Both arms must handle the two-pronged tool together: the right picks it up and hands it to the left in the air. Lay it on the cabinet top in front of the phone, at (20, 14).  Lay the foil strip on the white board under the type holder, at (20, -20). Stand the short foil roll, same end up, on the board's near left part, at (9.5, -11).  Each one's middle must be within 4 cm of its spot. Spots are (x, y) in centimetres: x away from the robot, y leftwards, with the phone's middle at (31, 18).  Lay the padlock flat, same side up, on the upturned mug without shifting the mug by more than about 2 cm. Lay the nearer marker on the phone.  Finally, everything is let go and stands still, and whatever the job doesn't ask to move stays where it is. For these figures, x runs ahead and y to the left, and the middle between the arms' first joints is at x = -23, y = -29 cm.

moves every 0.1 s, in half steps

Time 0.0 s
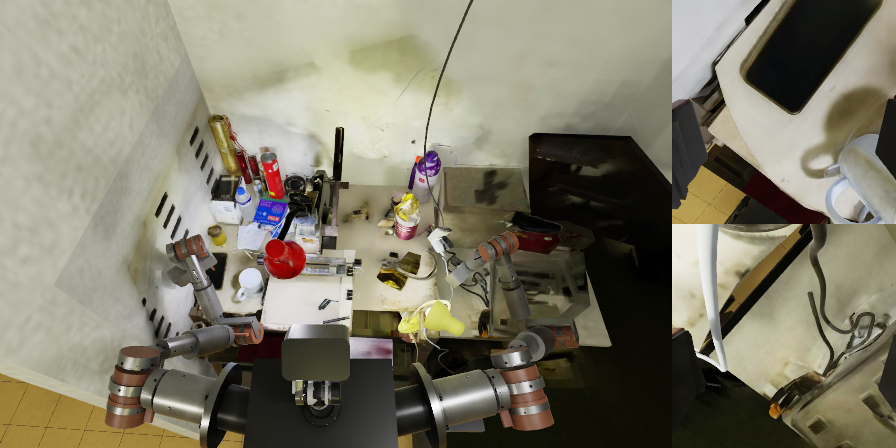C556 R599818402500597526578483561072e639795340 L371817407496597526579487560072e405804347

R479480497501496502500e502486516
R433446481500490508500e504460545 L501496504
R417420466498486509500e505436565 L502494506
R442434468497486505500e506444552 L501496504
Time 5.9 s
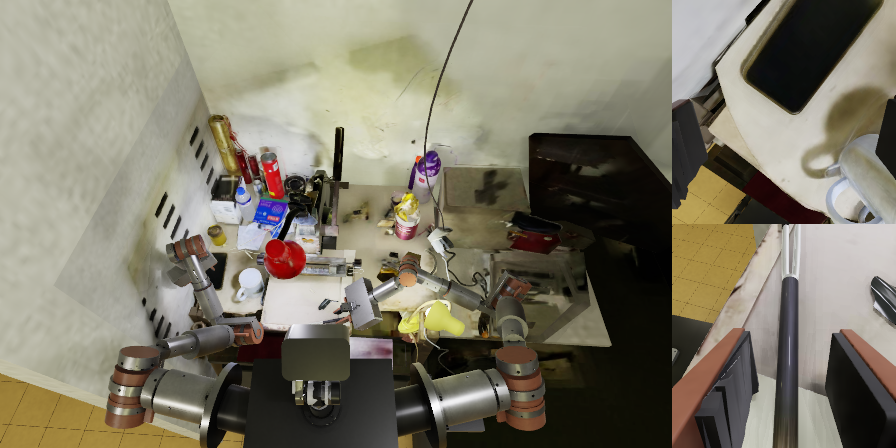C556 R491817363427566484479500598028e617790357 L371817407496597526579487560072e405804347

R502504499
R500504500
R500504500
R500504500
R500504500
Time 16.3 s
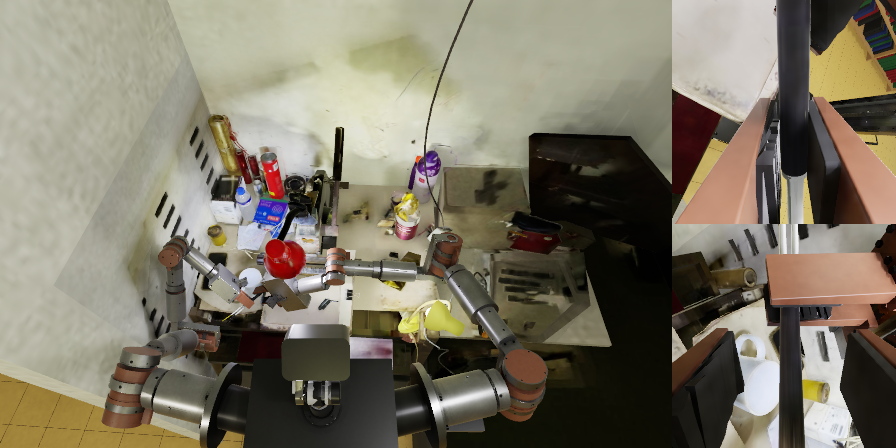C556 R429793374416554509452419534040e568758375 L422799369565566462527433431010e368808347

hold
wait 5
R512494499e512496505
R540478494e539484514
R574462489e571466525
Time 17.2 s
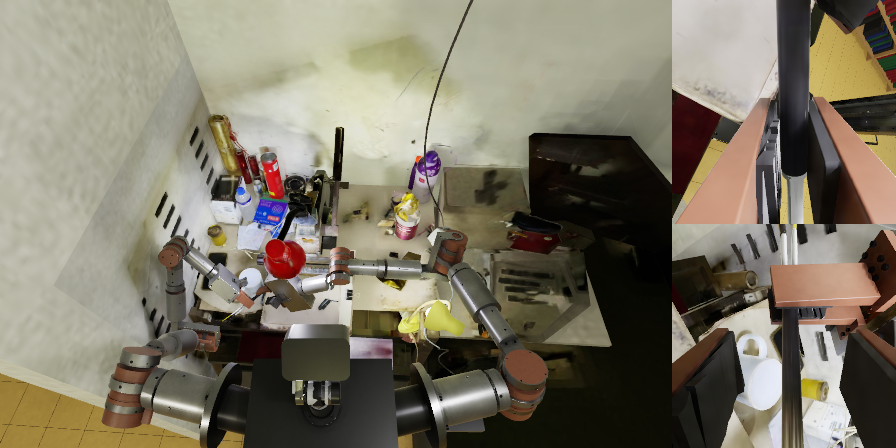C556 R434790372416553508452419534040e573755377 L422799369565566462527433431010e368808347

R599456482e594454527
R607458476e599450521
R595468475e587456514
R562480484e557472505
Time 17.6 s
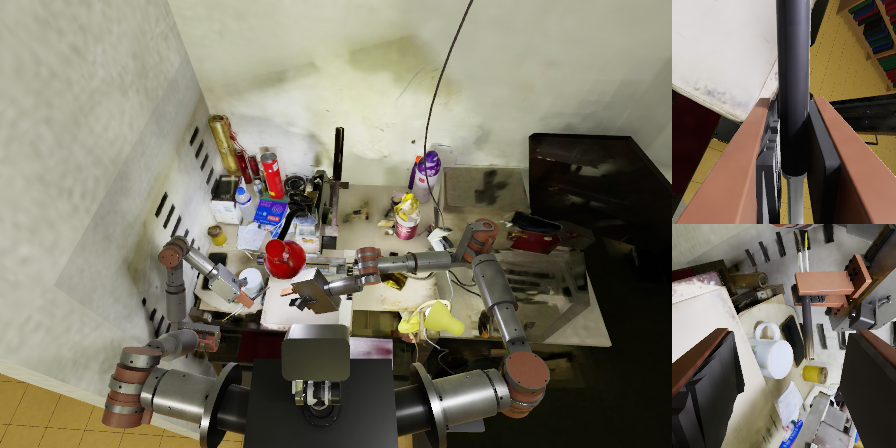C556 R454782367416553508452419534040e589747381 L422799369565566462527433431010e368808347

R526492495e523488502
R507498502
hold
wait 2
R521466494e519486501
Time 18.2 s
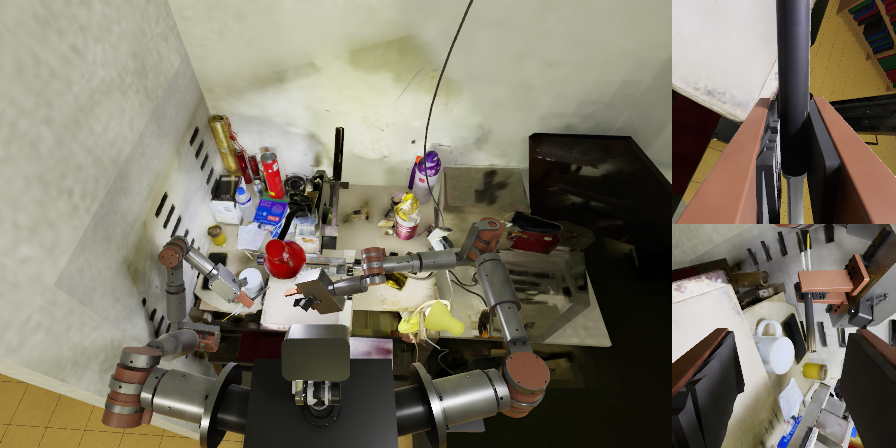C556 R457781366416554509452419533040e593745381 L422799369565566462527433431010e368808347

R563404479e551460503
R572392477e558454501
R537444492e531476500
R508488500
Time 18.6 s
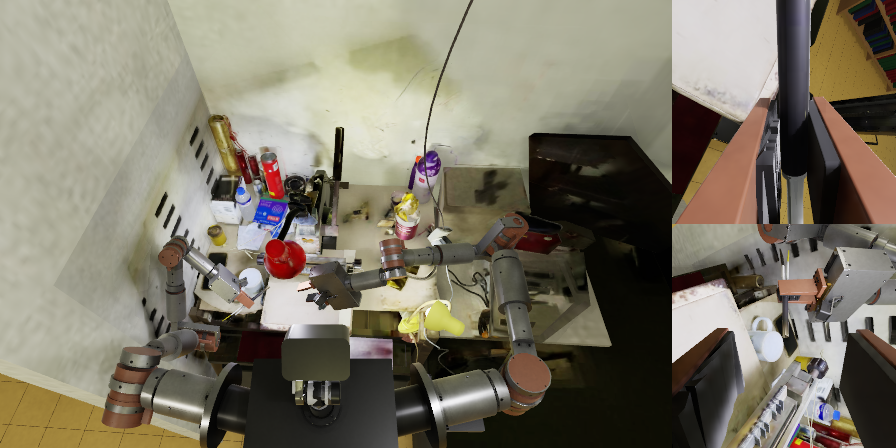C556 R467766363416553509452419533040e601738382 L422799369565566462527433431010e368808347

hold
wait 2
L499504504502500501491e500500500
L495514514505496505491e499500498
L487526528506490509491e497502497
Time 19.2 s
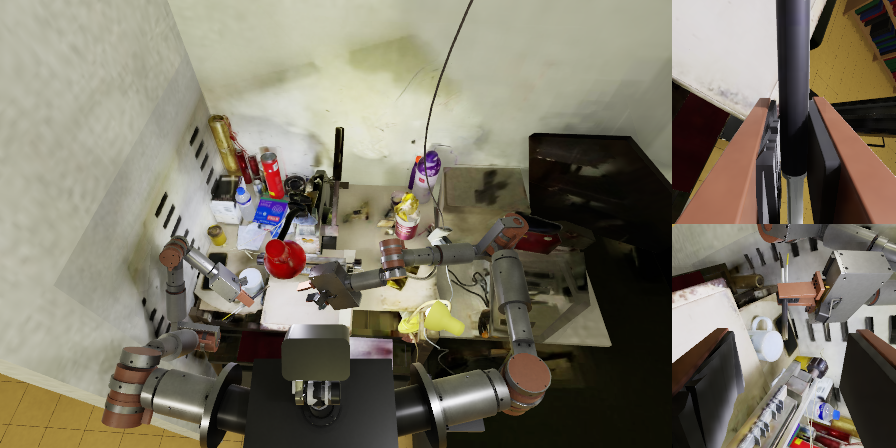C556 R467766363416553509452419533040e601738382 L422801372564568465530436429010e367809347

L480536541510486514491e497502495
L472544551513482519491e497504495
L461548556516480521491e496504493
L449550559517480524491e495506491
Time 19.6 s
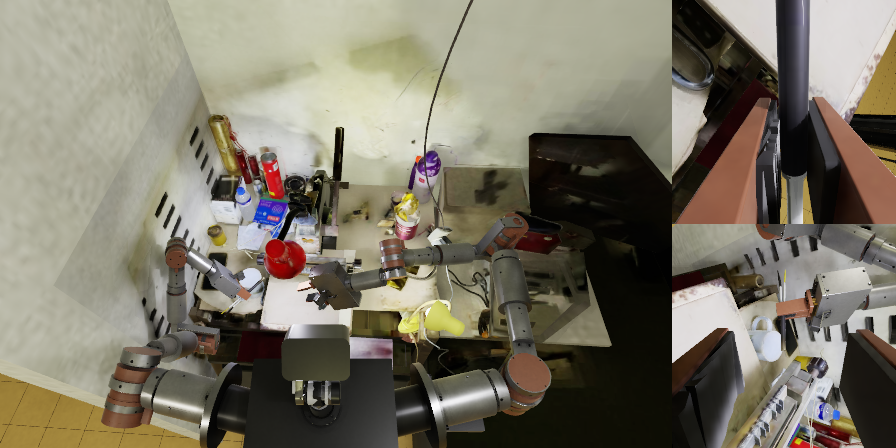C556 R467766363416553509452419533040e601738382 L415810383557580481548449429010e367809346

L439550558516480529491e494504493
L432546555516480529491e494506491
L427542551516480529491e495506489
L423536543514482529491e495506489
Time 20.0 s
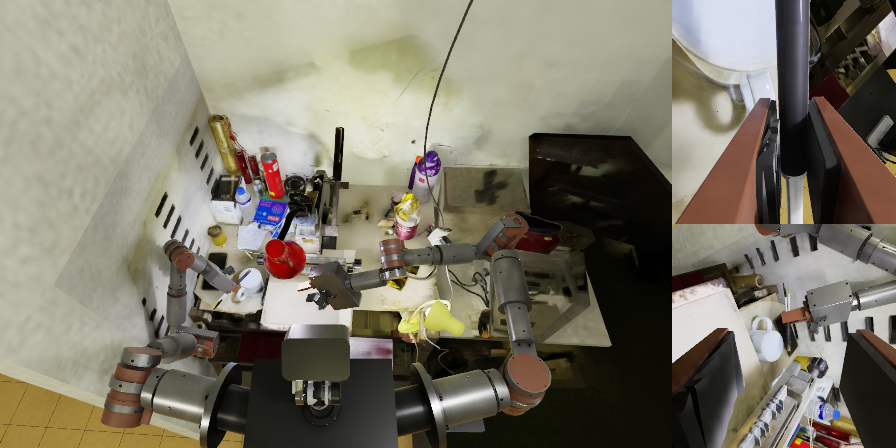C556 R467766363416553509452419533040e601738382 L400820394539592499567471432010e366810344

L424528535514484529491e495504491
L431520529511486526491e496504493
L441514520508490521491e497502495
L456508514507492517491e497502495
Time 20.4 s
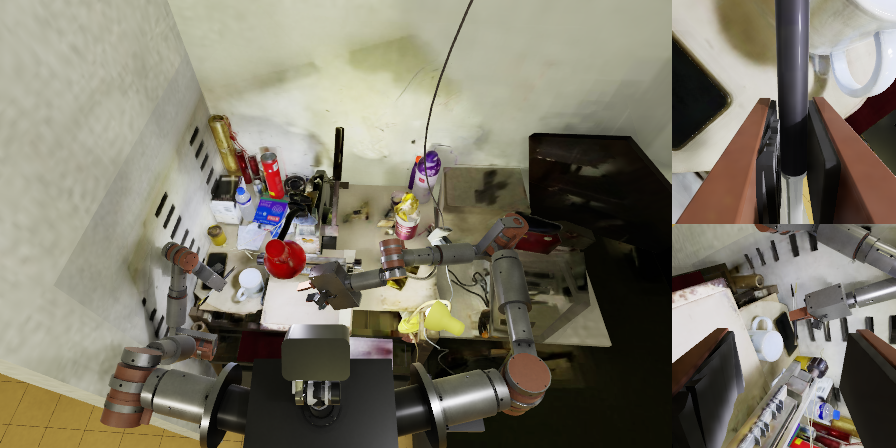C556 R467766363416553509452419533040e601738382 L386824400522597510577489437010e365811343

L475506507503494510491e499502496
L492502500e499500498
L498500501
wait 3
L500512500501502502491e508506492
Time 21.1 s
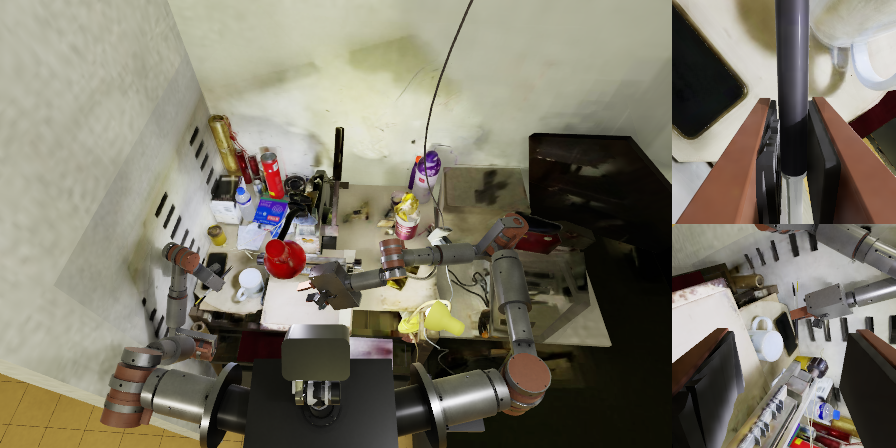C556 R467766363416553509452419533040e601738382 L383825401519598511578492438010e366812342

L497546503500504506491e527518476
L492580500497506511491e547528459
L489598490494510516491e559530449
L489592480494512518491e557526450
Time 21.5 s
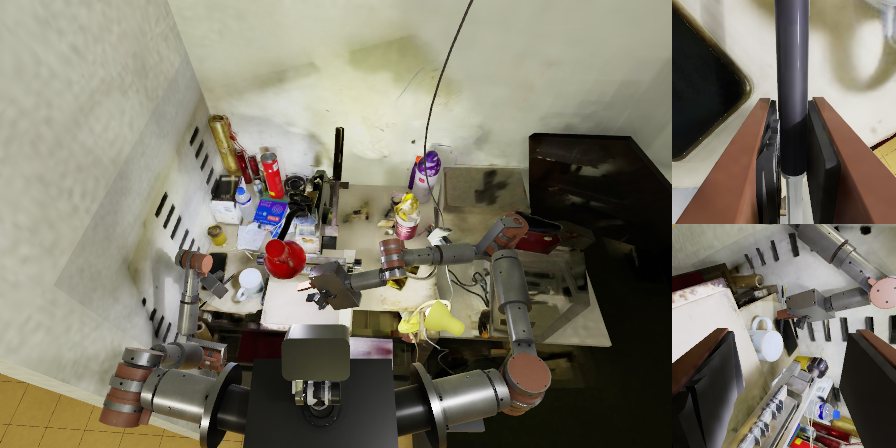C556 R467766363416553509452419533040e601738382 L381841400509599508575499433010e374816335

L491562482495508512491e538516465
L497526490497502503491e515506486
L499504498
hold
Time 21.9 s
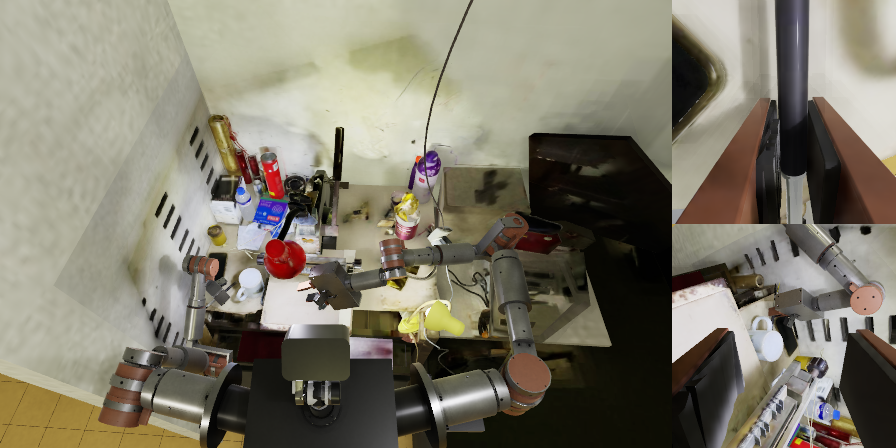C556 R467766363416553509452419533040e601738382 L380847398506600506573499432010e378818331

hold
hold
L500500500500500500517
L500500500500500500517
L500500500500500500507
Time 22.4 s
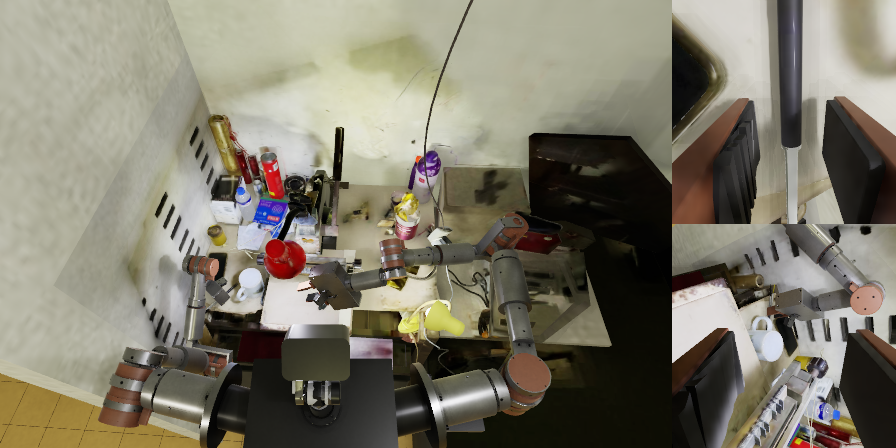C556 R467766363416553509452419533040e601738382 L380847398506600506573499432026e378818331

hold
hold
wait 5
R510504508498504499500e508496500
R536518528492514494500e532486498
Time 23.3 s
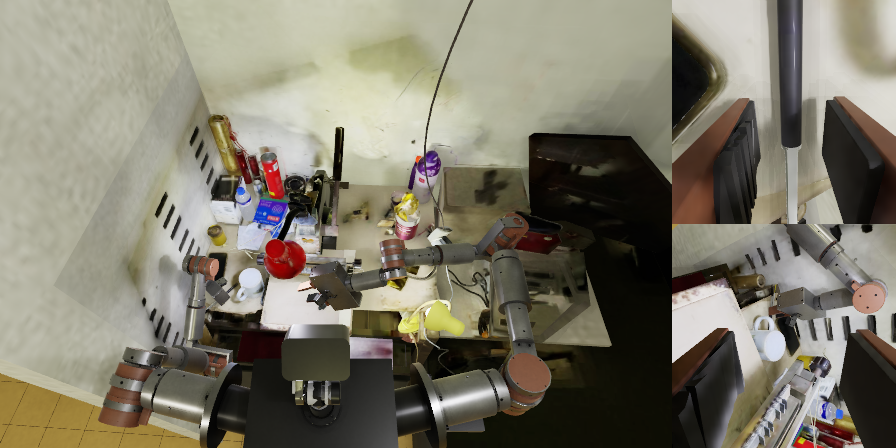C556 R469767364417554510452420536040e603738381 L380847398506600506573499432026e378818331

R572534551485528490500e560474492
R605544569478540487500e587464483
R628546576476548488500e601460475
R640544575477554490500e605458466
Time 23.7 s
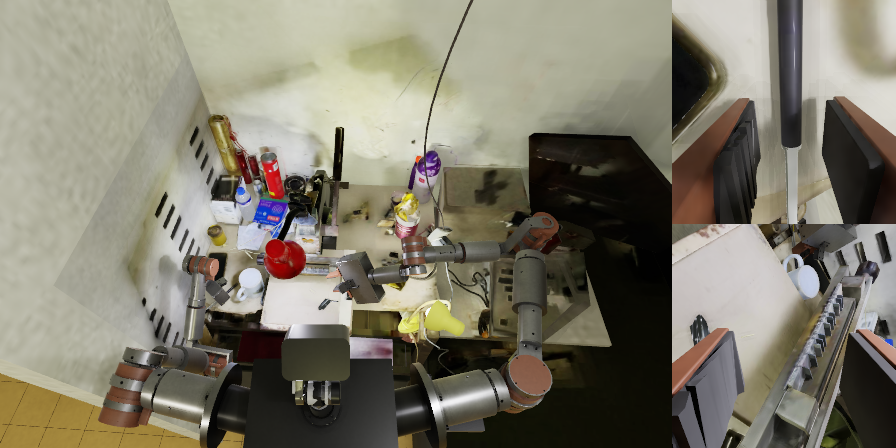C556 R492776378427564524462433563040e620731377 L380847398506600506573499432026e378818331

R640538566477554492500e599460461
R626530553478548495500e588466458
R599520536483538498500e569476463
R561512519492524500500e541486477
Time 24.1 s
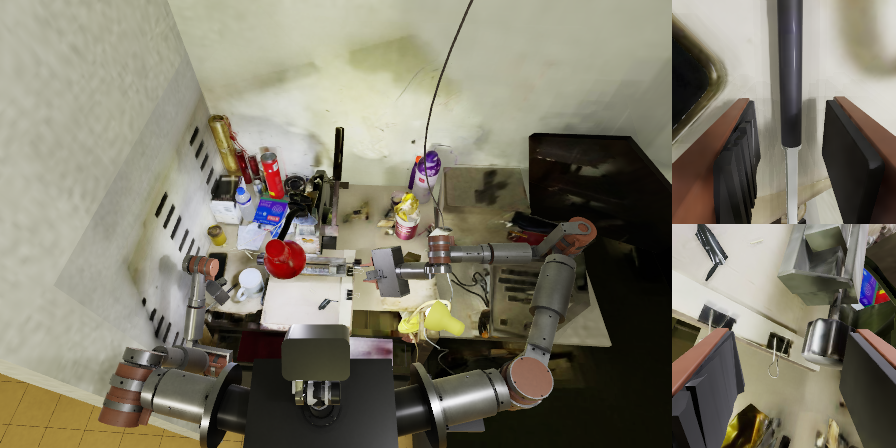C556 R515782387439570536483444581040e636725370 L380847398506600506573499432026e378818331

R525504508498508501500e518494489
R507502502
hold
hold
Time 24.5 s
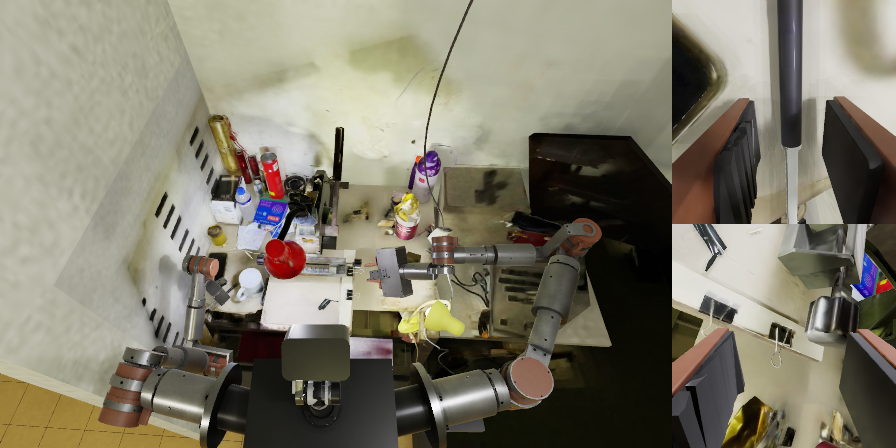C556 R517783388439570537485444582040e638724369 L380847398506600506573499432026e378818331

hold
R500500500500500500532
R500500500500500500532
R500500500500500500513
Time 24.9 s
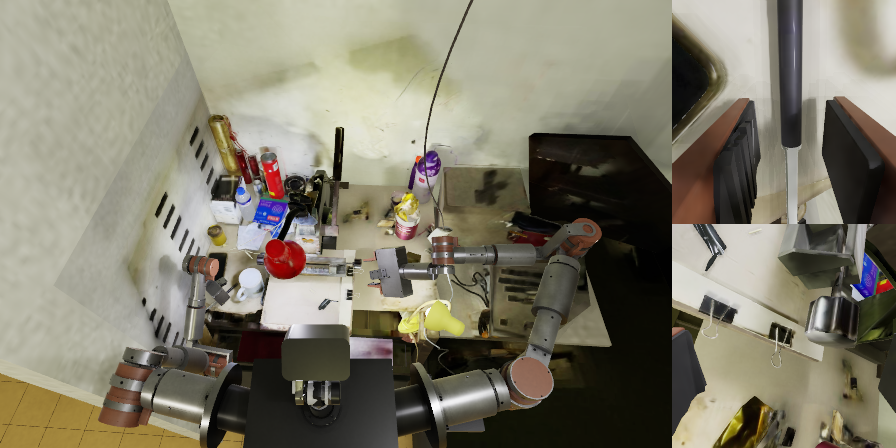C556 R517783388439570537485444582072e638724369 L380847398506600506573499432026e378818331

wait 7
Re496500501
R502504506498506499500e495500503
R503510512494512500500e493504504
R505514517492516500500e491508506
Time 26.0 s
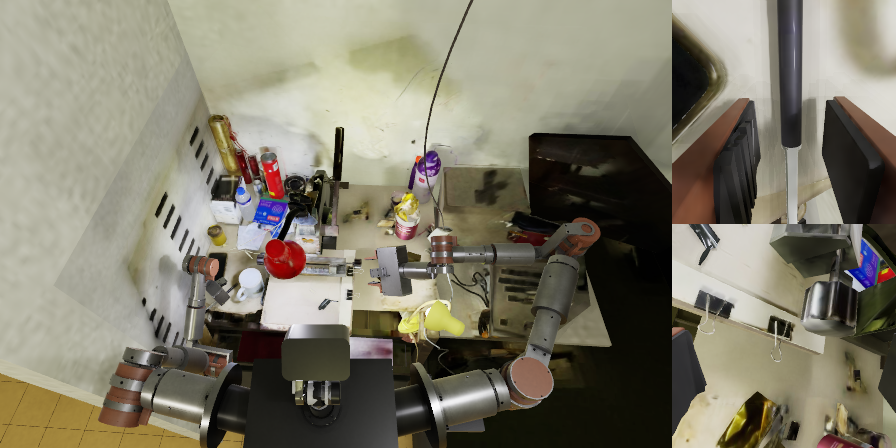C556 R518784390442572539490447584072e637725370 L380847398506600506573499432026e378818331

R508518521490522501500e489510507
R511522524486526502500e488512507
R512526528486530502500e486514508
R515530531486534504500e482516511
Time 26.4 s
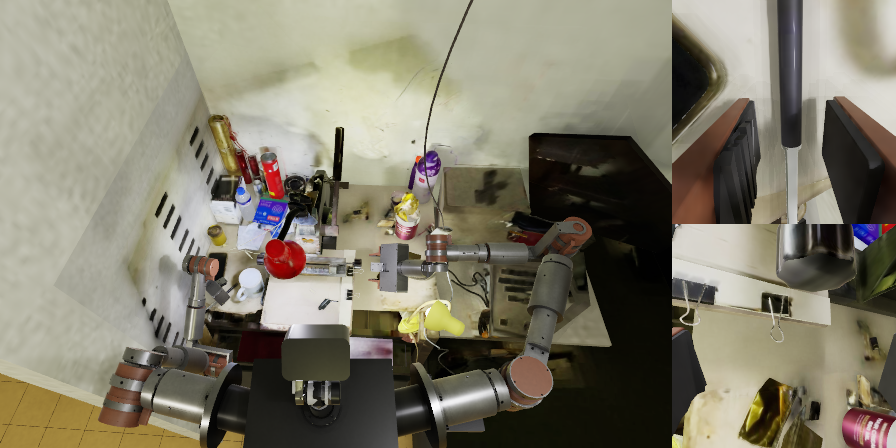C556 R521789396450575543510455589072e634727372 L380847398506600506573499432026e378818331

R515530533485538504500e482518511
R518532537485542504500e478520512
R518534537485546506500e474520513
R522536536485548506500e474522511
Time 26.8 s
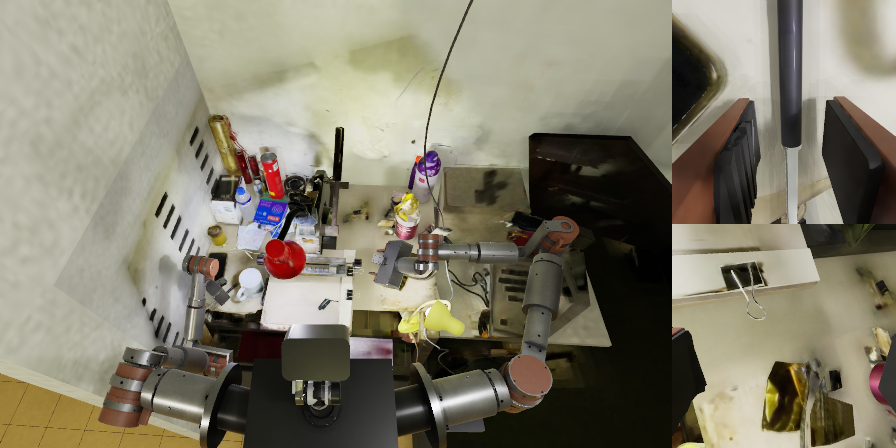C556 R525796404463579549541467585072e630731374 L380847398506600506573499432026e378818331

R523534533487550506500e474524511
R523534533488552507500e472526512
R523534531490552509500e473526509
R527534530492554510500e473526509
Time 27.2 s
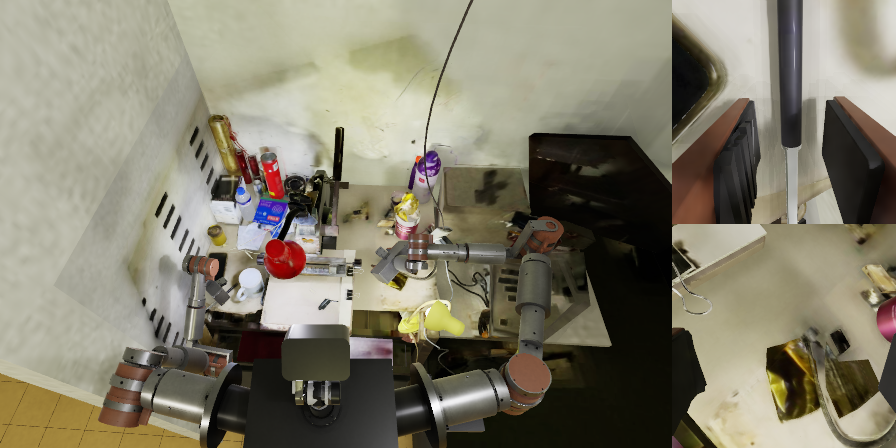C556 R531803411479581554574477564072e624736376 L380847398506600506573499432026e378818331

R526532528494554510500e475526507
R527530524494554510500e473528507
R526528520497552511500e474528505
R527526518499552513500e476526504
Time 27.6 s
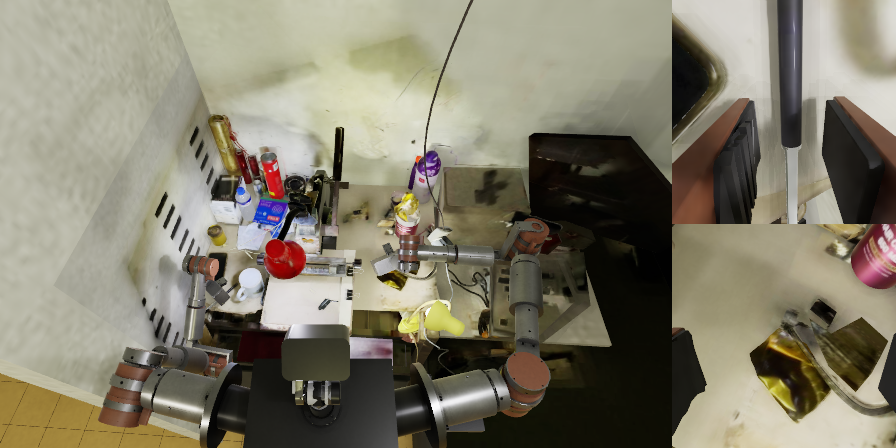C556 R538809416495582558595486529072e618742378 L380847398506600506573499432026e378818331

R527526516501550510500e476524504
R524524512503546510500e476524502
R521520509505542509500e478524502
R522518506505540509500e480522501
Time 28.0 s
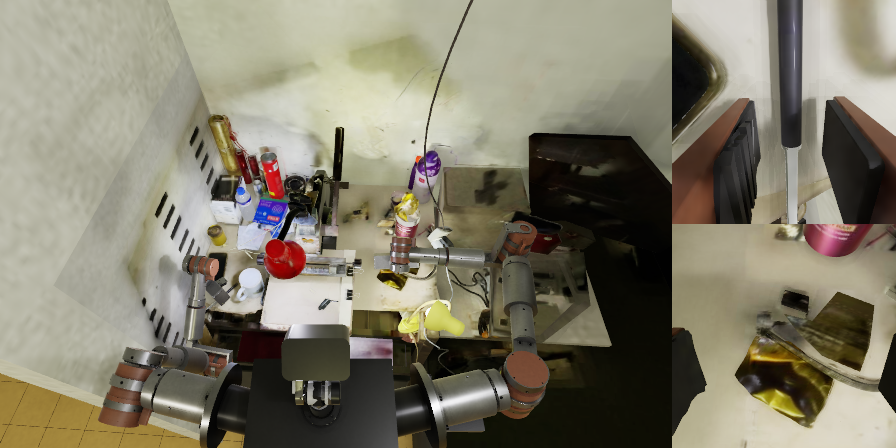C556 R544813419509580559600493494072e614747378 L380847398506600506573499432026e378818331

R520516505505536509500e482520501
R516512504504530507500e484516500
R513510503503526505500e484514500
R511508501503522505500e488512501
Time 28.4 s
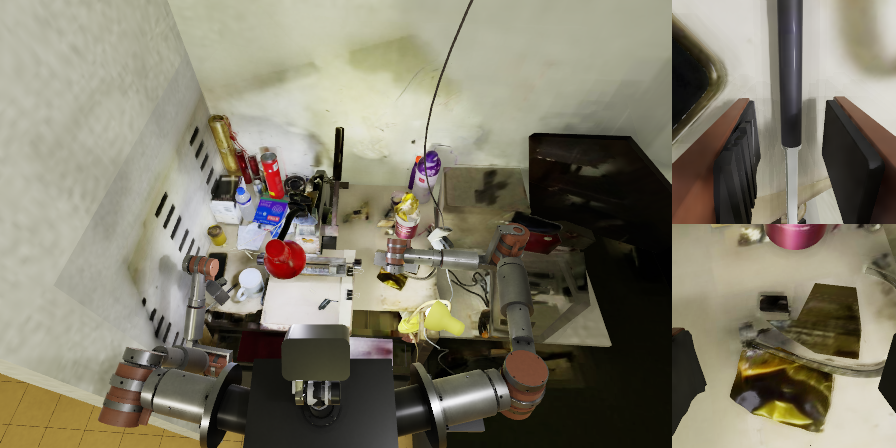C556 R547816420518579558596499472072e611750378 L380847398506600506573499432026e378818331

R506506500503514503500e492508500
R504504499502508501500e494506500
Re496502501
hold
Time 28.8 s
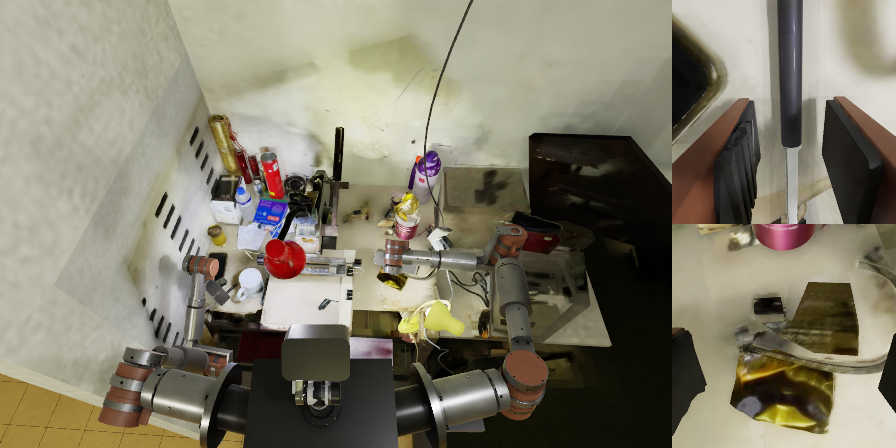C556 R548816420521578558594500466072e610751378 L380847398506600506573499432026e378818331

hold
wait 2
R499504511500502500500e498506499
R502516537499508504500e497526495
R509534566500518506500e494550487
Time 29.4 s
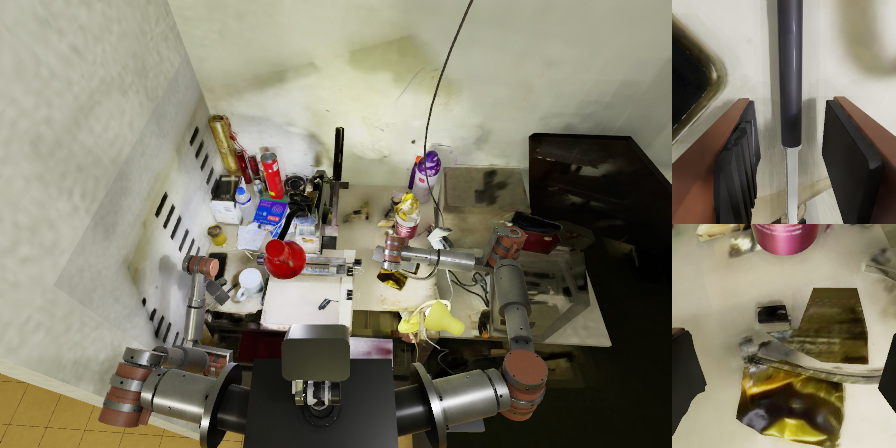C556 R548818426522579558592502462072e609755377 L380847398506600506573499432026e378818331

R533554584497526505500e493570481
R560576585495528503500e495578474
R585592571492530500500e496578470
R598598548488530495500e494572470
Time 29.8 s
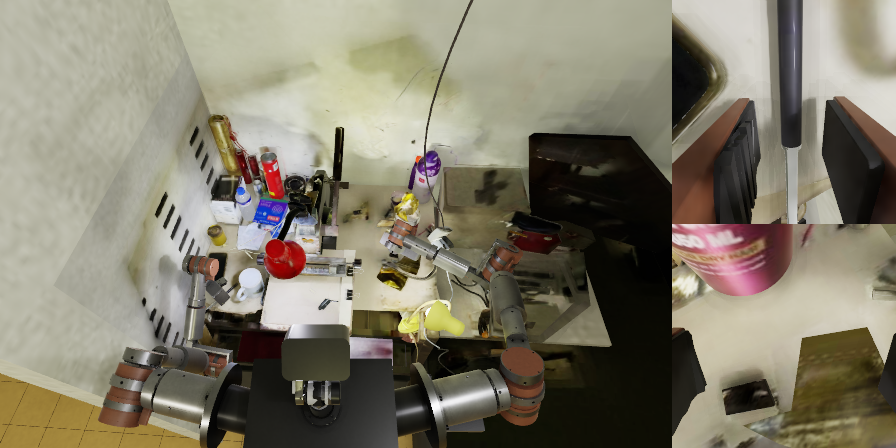C556 R562834443532581549583501444072e608769373 L380847398506600506573499432026e378818331

R590588526488524493500e495556474
R558558507493514496500e499534482
R523524500e502514491
R506506498
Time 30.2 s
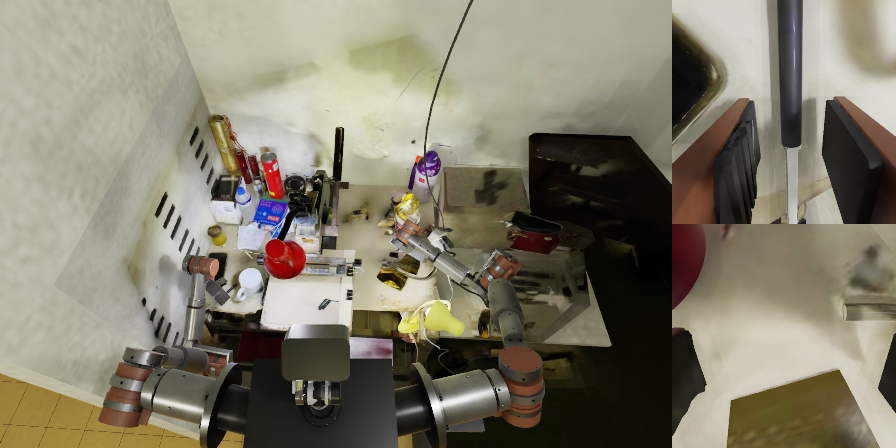C556 R572844445538582542577496436072e607777369 L380847398506600506573499432026e378818331

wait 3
R500500500
R499502498
R499504496
R501506498
R501504498500498500500
R501504498
R499504498
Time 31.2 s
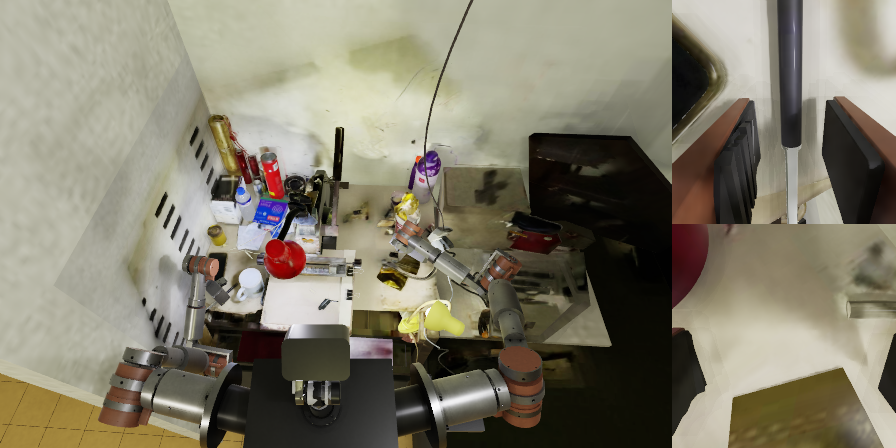C556 R572845444538582543578497437072e608777369 L380847398506600506573499432026e378818331

R499504498
R500504500
R500504500
hold
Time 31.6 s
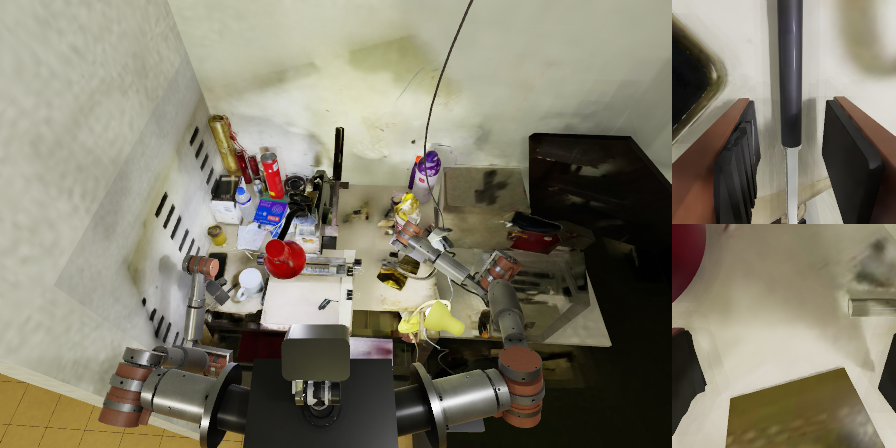C556 R572845444538582543578497437072e608777369 L380847398506600506573499432026e378818331

R500502500
R500504500
R499504498
R502504499
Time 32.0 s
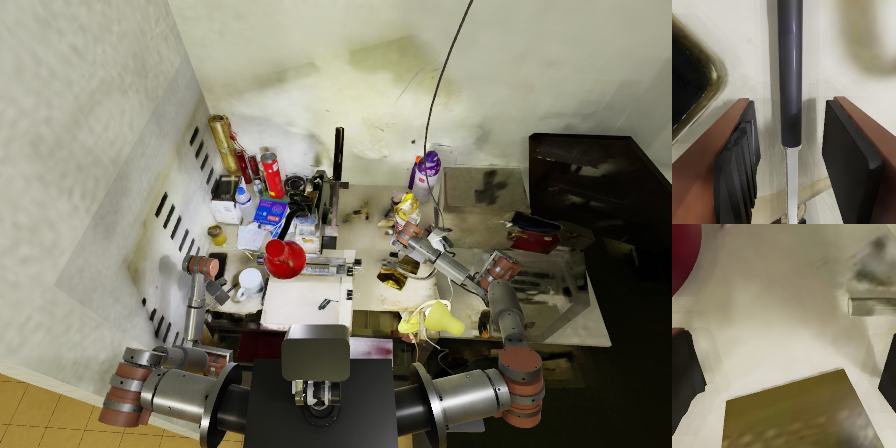C556 R572846444538582543578497437072e608777369 L380847398506600506573499432026e378818331

R500504500
R500504500
R500504500
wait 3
R500498500
R499496498
hold
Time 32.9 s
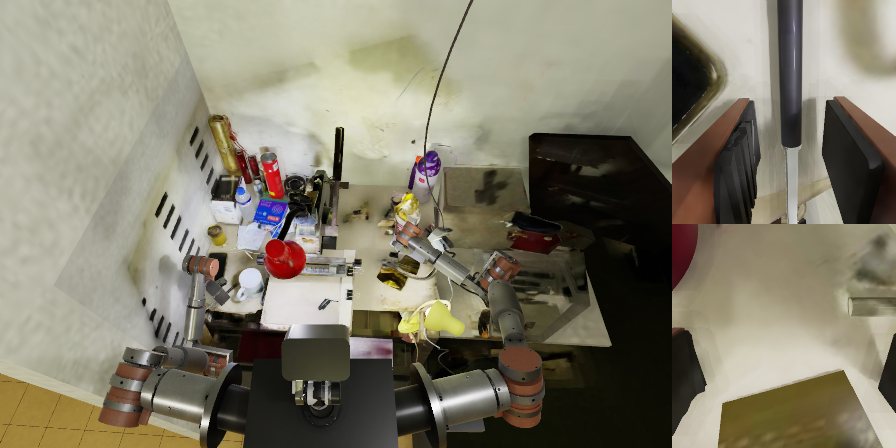C556 R573846444538582543578497437072e608778369 L380847398506600506573499432026e378818331

hold
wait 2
R497504497
R494506493499500498500
R491504490
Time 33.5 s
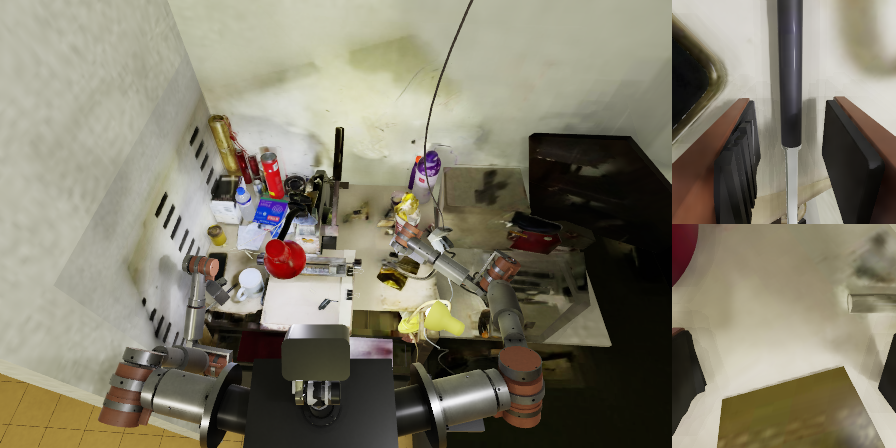C556 R572847444539581543578496437072e607778369 L380847398506600506573499432026e378818331

R491502490
R491502490
R491502490
R496502493498500501491
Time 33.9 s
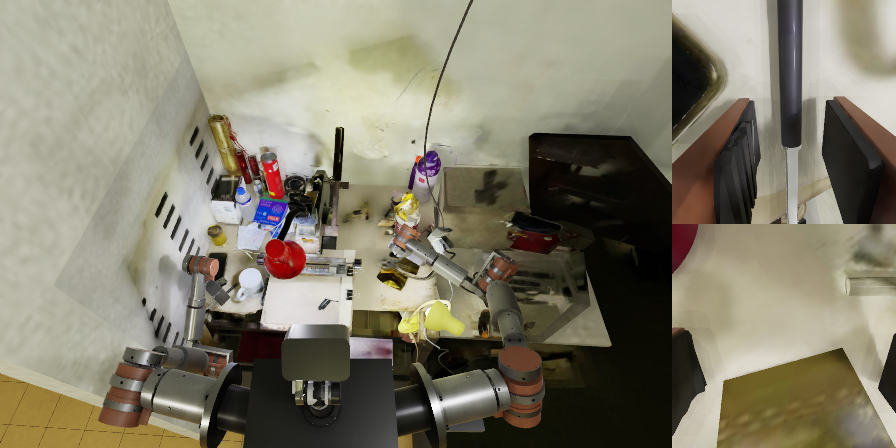C556 R571847442539581543577496437070e607778369 L380847398506600506573499432026e378818331

R499500498498500501491
R500500500500500500495
R499502498500500500495
R498502499500500500495
